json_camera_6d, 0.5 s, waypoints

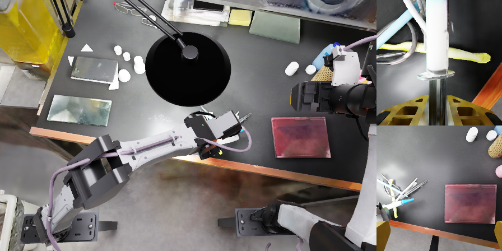R 304 -69 631, -9 -17 98, 100 -1 9, 94. L 61 50 863, 13 9 99, 33 93 -13, 14. Camera 873, 7 -34 -94
{"right": {"position": [0.304, -0.069, 0.631], "rotation": [0.001, -0.985, -0.170, 0.996, -0.014, 0.086], "gripper": 0.094}, "left": {"position": [0.061, 0.050, 0.863], "rotation": [0.935, -0.343, -0.091, 0.330, 0.935, -0.132], "gripper": 0.014}}

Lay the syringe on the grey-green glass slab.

{"right": {"position": [0.304, -0.069, 0.631], "rotation": [0.001, -0.985, -0.170, 0.996, -0.014, 0.086], "gripper": 0.094}, "left": {"position": [0.066, 0.047, 0.837], "rotation": [0.931, -0.340, -0.134, 0.325, 0.938, -0.121], "gripper": 0.000}}
